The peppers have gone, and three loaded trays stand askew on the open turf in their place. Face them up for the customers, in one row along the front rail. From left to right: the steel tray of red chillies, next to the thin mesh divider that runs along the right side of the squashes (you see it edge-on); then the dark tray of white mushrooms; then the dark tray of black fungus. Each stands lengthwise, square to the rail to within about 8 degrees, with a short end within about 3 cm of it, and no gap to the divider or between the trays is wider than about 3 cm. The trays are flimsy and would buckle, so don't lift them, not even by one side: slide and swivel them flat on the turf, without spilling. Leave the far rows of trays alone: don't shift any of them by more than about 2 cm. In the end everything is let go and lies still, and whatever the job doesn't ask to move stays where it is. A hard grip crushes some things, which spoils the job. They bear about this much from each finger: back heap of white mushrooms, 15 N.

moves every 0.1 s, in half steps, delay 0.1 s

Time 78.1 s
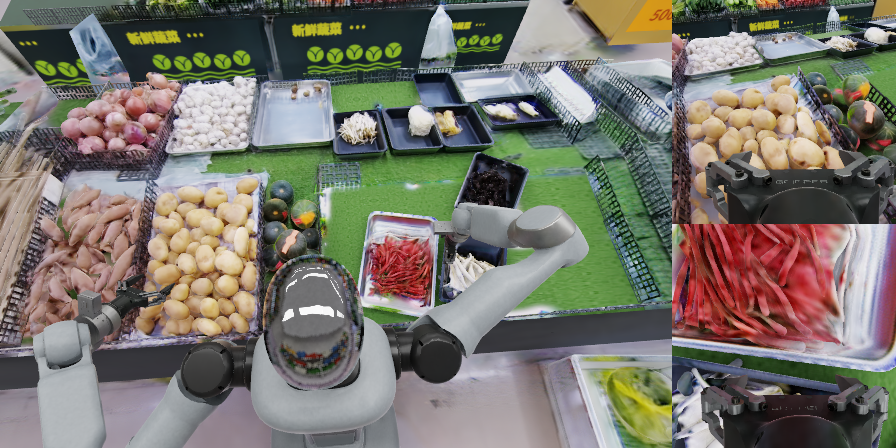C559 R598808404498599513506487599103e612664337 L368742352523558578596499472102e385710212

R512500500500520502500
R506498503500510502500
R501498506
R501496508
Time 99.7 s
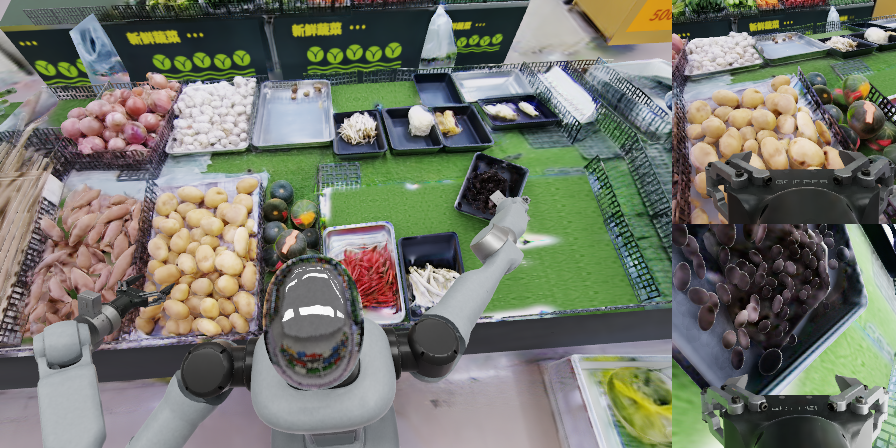C559 R682810454545572553566433535103e602708352 L368742352523558578596499472102e385710212

R514504471494500503500
R516504468496500501500
R512508465496498503500
R513508463494498503500
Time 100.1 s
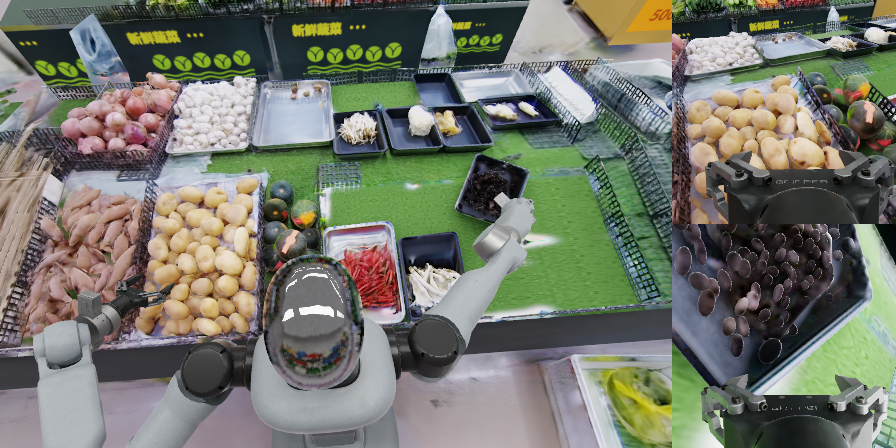C559 R684810450544575550566435538102e604705351 L368742352523558578596499472102e385710212

R513508461494500503500
R511510459494500503500
R514514455494498503500
R514516451493498505500
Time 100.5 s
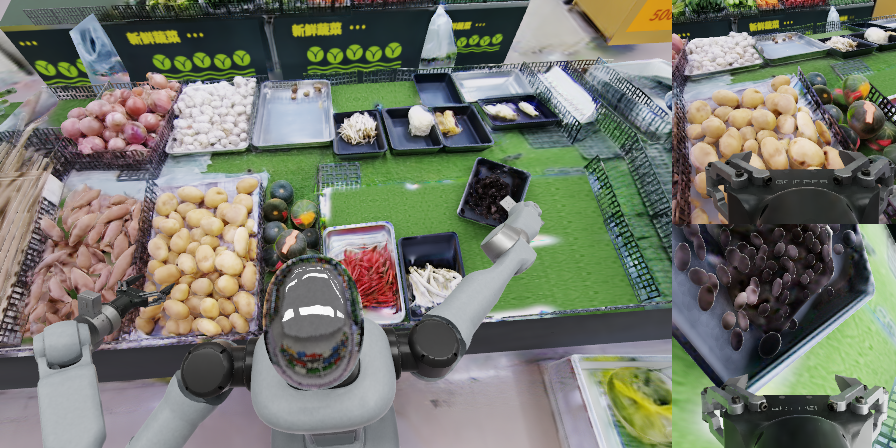C559 R687810444542577549567438540102e607702349 L368742352523558578596499472102e385710212

R517516448491500505500
R516516450491500505500e509490491
R513518447491500507500
R515516441491502507500
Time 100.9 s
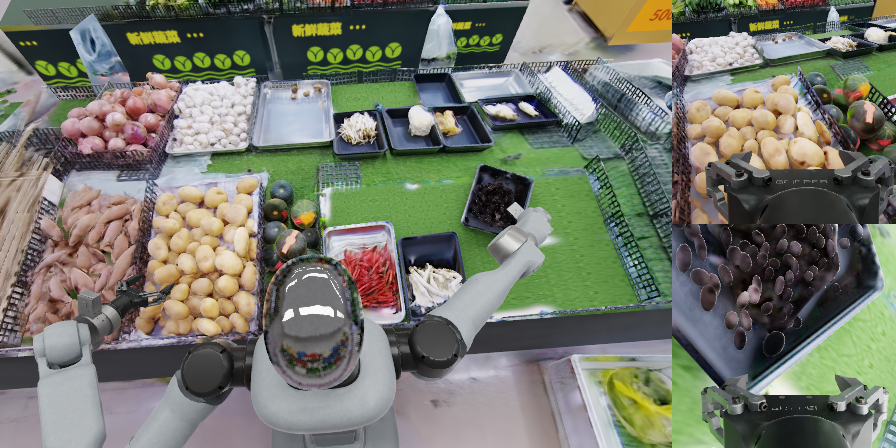C559 R689812435538581545569443544102e610699346 L368742352523558578596499472102e385710212

R512520435491504509500
R508522435489502511500
R504522438488502515500
R504520438488504515500
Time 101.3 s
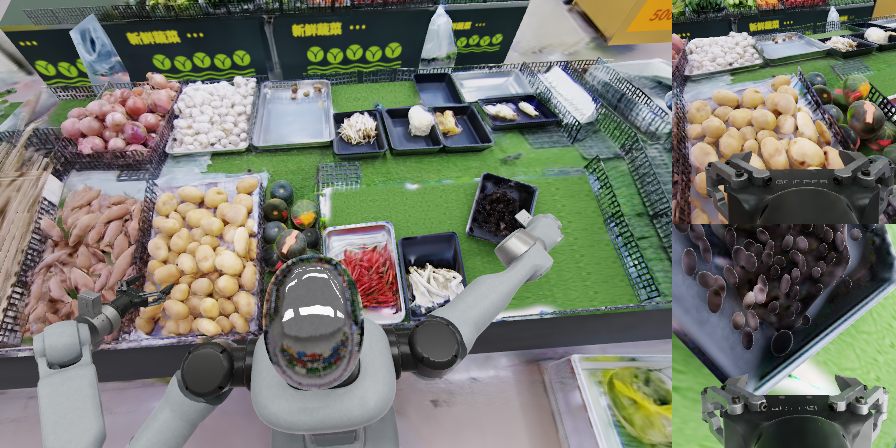C559 R691815423532586539574451546102e613698343 L368742352523558578596499472102e385710212

R504524438488504515500
R500528439488504515500
R500526439490506515500
R496528439490506517500
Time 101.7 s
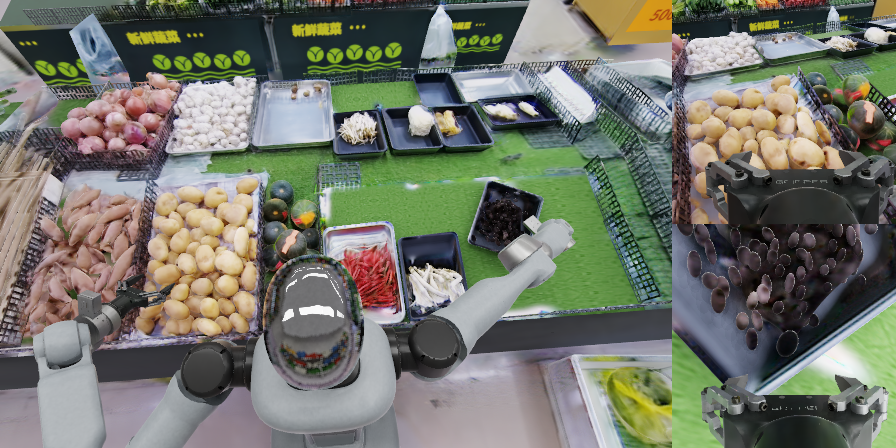C559 R691819413524591532579462548102e615700340 L368742352523558578596499472102e385710212

R494526437488504515500
R496524439488504513500
R495520443490504513500
R497518443493502511500
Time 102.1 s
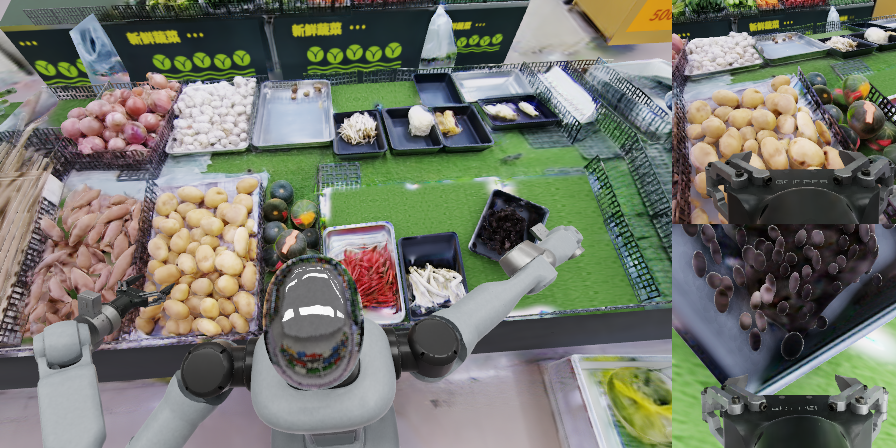C559 R689823401513596525585476547102e616703338 L368742352523558578596499472102e385710212

R499516443491500509500
R497518441491498507500
R497516447492492503500
R497514447490490501500
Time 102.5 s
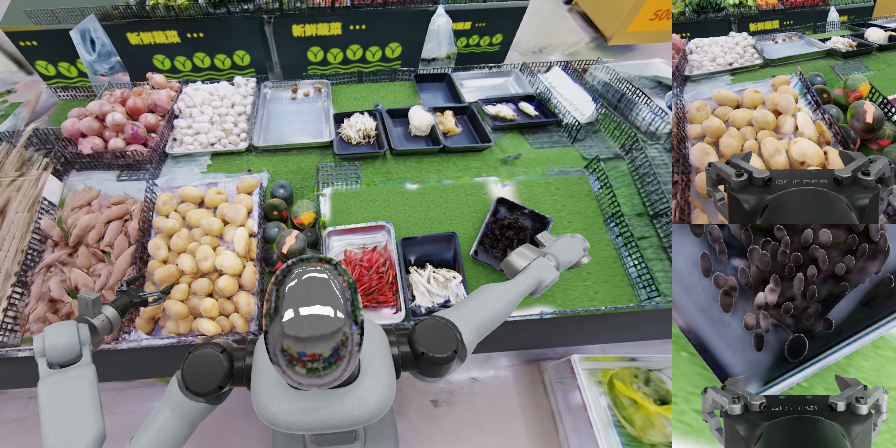C559 R688826391508598521586483549102e617703336 L368742352523558578596499472102e385710212

R492512451490486499500
R489508456492482497500
R490508452492480497500
R490510448493482495500
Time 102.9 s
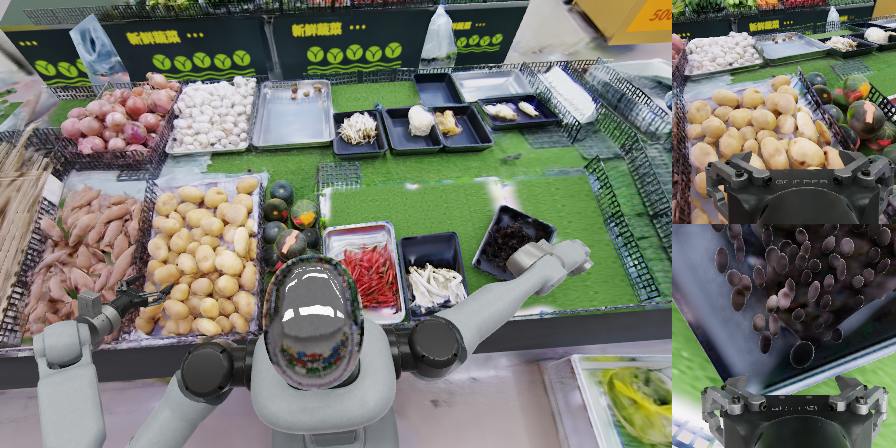C559 R687827383508598516579484559102e619698335 L368742352523558578596499472102e385710212

R490512448493482495500
R488512452492480497500
R490510468494488499500
R489508474494486497500
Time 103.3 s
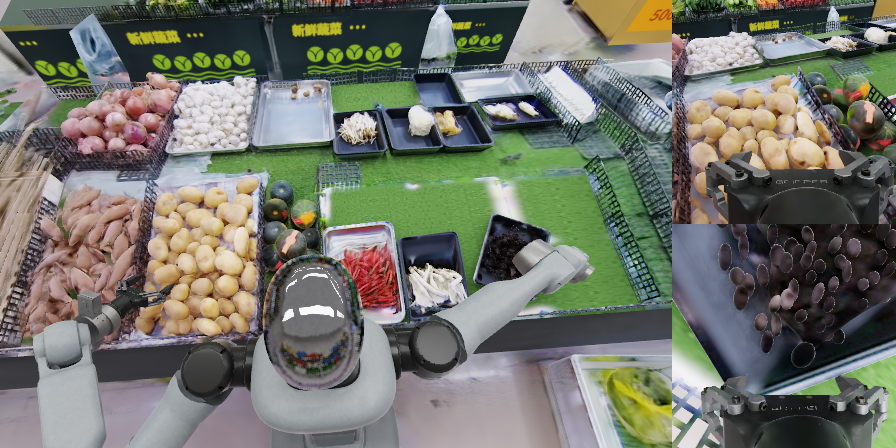C559 R687828375511599513570483570103e620692334 L368742352523558578596499472102e385710212

R491506475495476493500
R489506476493470493500
R486506484493468493500
R485506494495470493500
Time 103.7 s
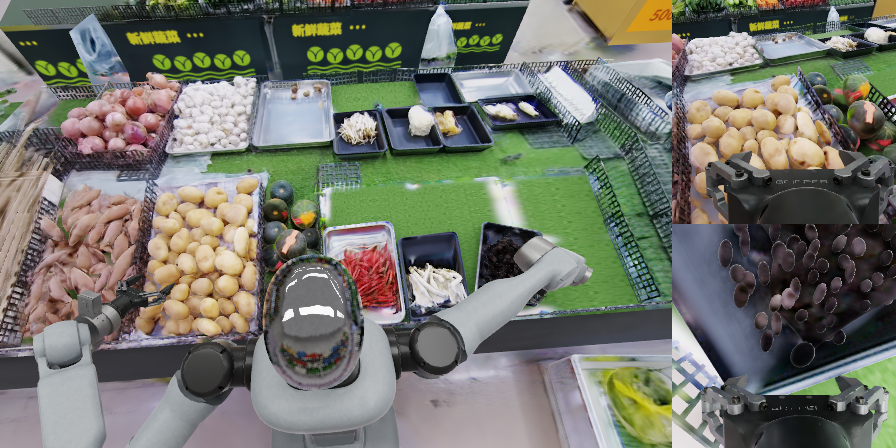C559 R687828371514598512555482581103e619689335 L368742352523558578596499472102e385710212

R482504498495472493500
R480504501495474493500
R477504503497476496500
R477504505498480498500
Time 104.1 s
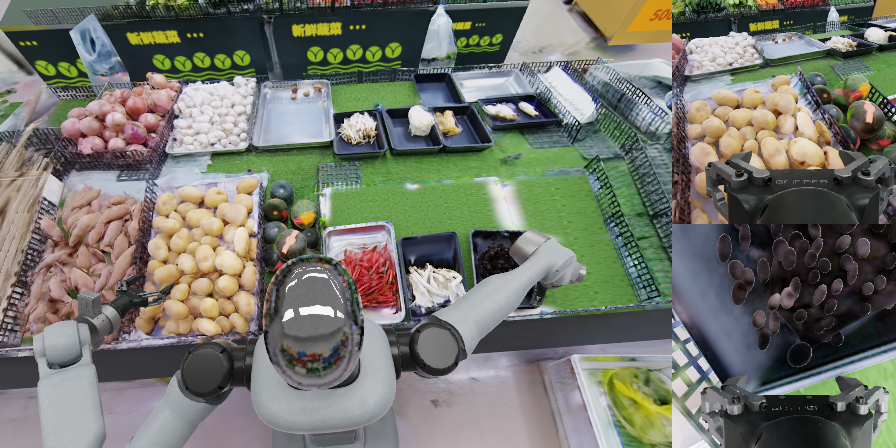C559 R686828371518598512539481590103e617687338 L368742352523558578596499472102e385710212

R477504505498482500500
R479504505498486500500
R481504506498488500500
R483504506498490500500
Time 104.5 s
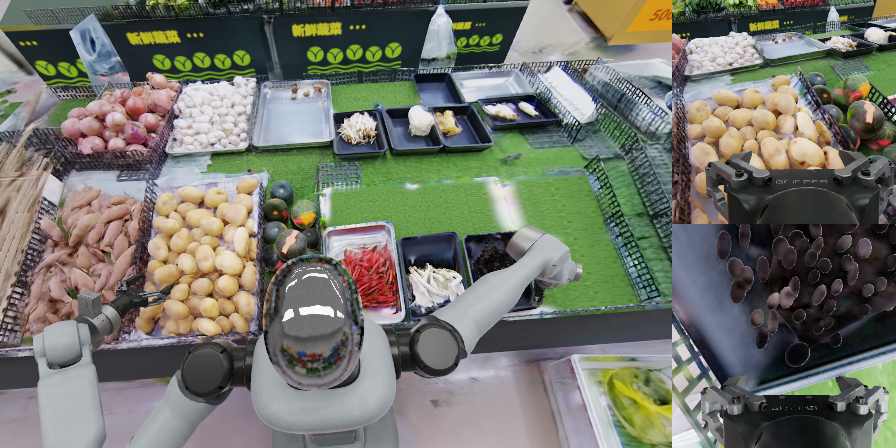C559 R684828371520597514526481595103e615685341 L368742352523558578596499472102e385710212

R483504506500492500500
R485504504
R486504500
R486504500
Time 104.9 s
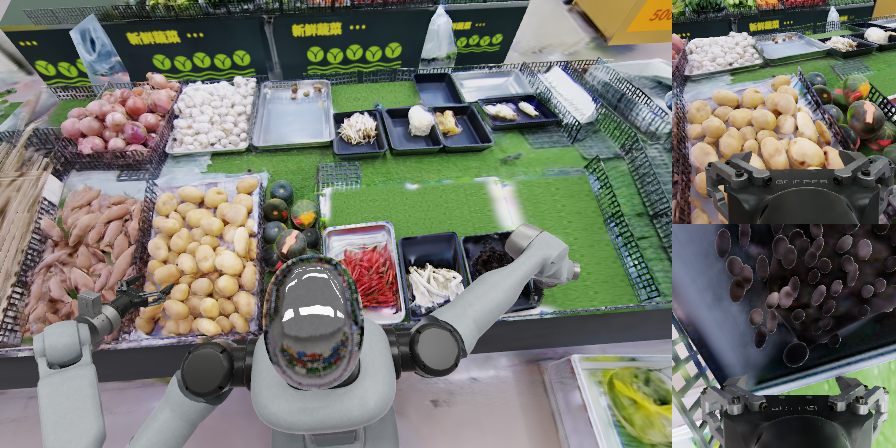C559 R684828372520597515523481595103e614684342 L368742352523558578596499472102e385710212

R486504500
R488504500
R490504501
R490504501
R490504501
R490502501501506504500
R488500502503514504500
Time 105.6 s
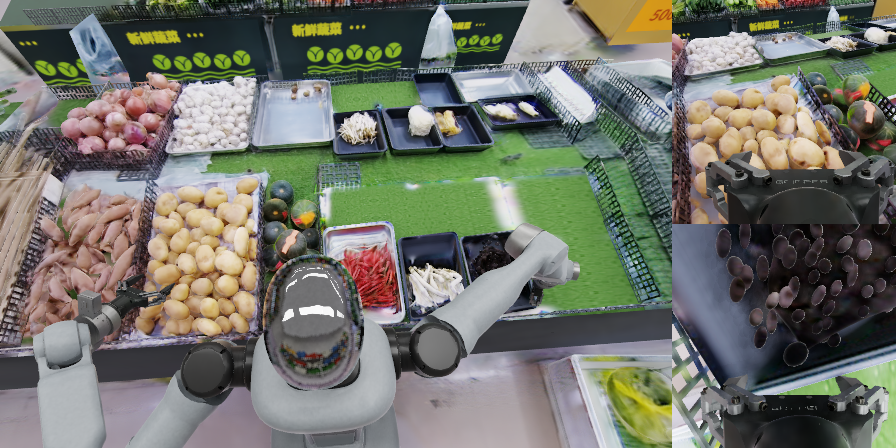C559 R683828372520597514523481595103e614684342 L368742352523558578596499472102e385710212

R489492505503518504500
R491486505503518504500
R492462503504510502500
R491440495
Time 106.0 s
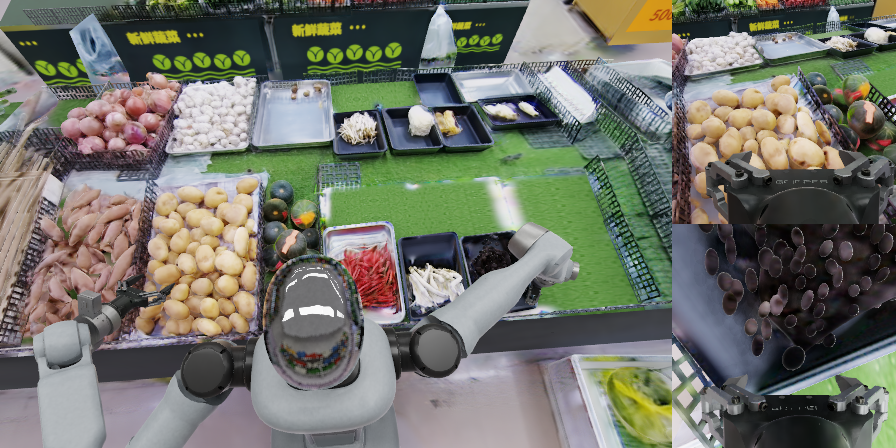C559 R681826372518597514534480592103e615680340 L368742352523558578596499472102e385710212

R489418489
R487406490
R492400487e488406466
R494400483e487410462
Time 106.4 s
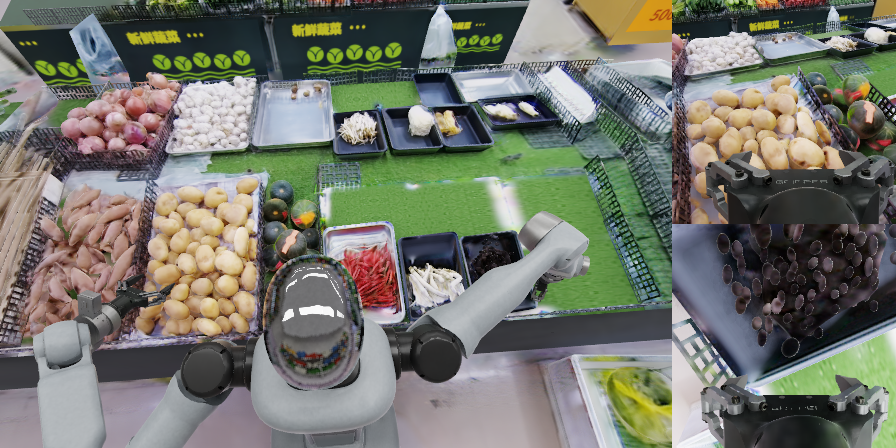C559 R678809370518597514535480592103e613665337 L368742352523558578596499472102e385710212

R496406483
R500408484
R501446488
R504482497
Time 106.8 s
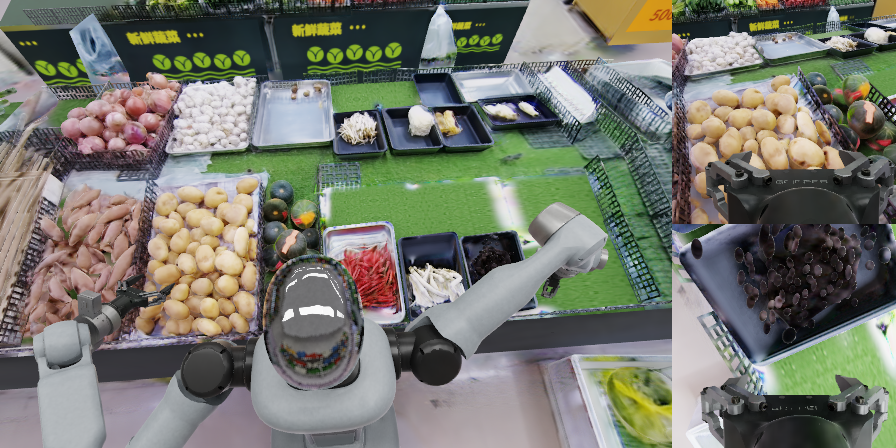C559 R677793366518597514535480592103e609650332 L368742352523558578596499472102e385710212

hold
hold
hold
hold
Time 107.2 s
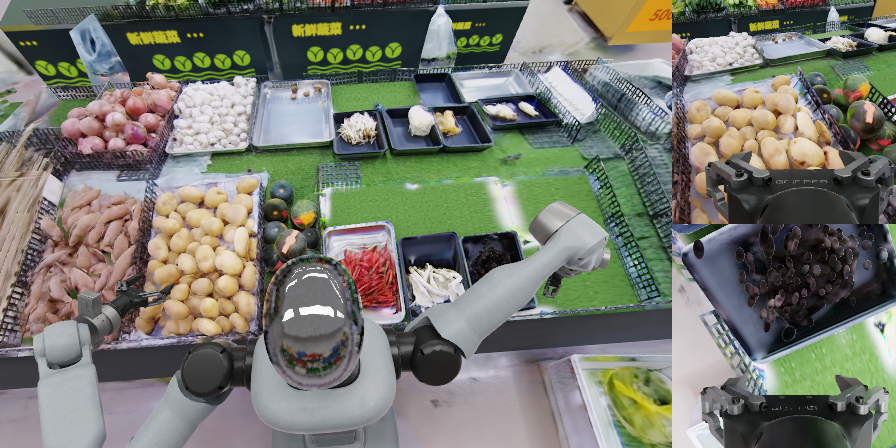C559 R677791366518597514535480592103e609649331 L368742352523558578596499472102e385710212

hold
hold
hold
hold
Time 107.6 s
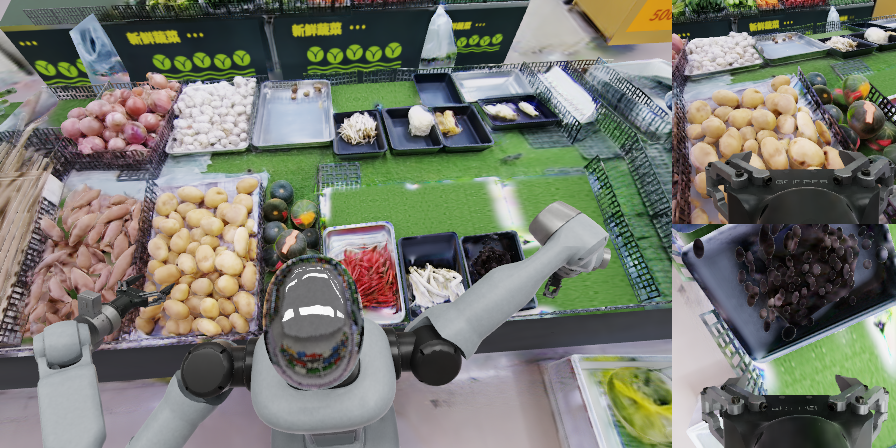C559 R678790366519597514535480592103e609649331 L368742352523558578596499472102e385710212

hold
hold
hold
hold
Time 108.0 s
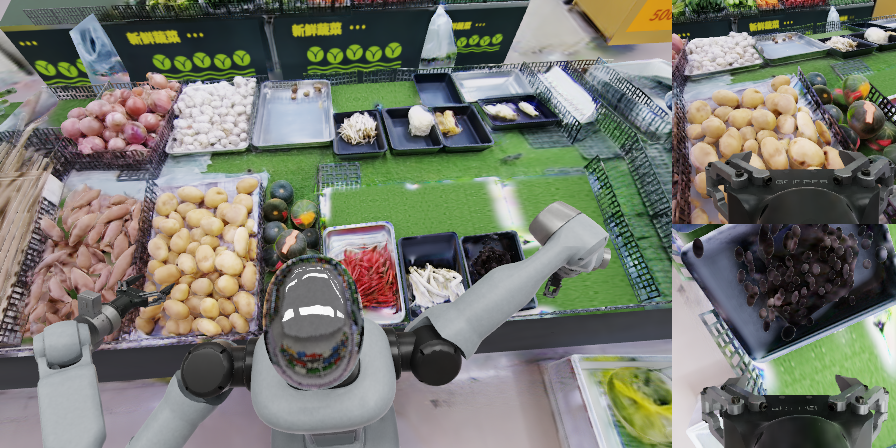C559 R678790366519597514535480592103e609649331 L368742352523558578596499472102e385710212

hold
hold
hold
hold
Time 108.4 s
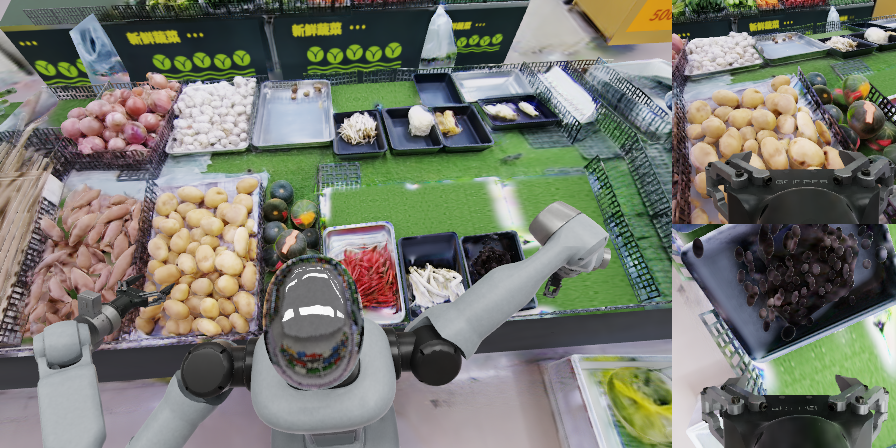C559 R678790366519597514535480592103e609649331 L368742352523558578596499472102e385710212

done
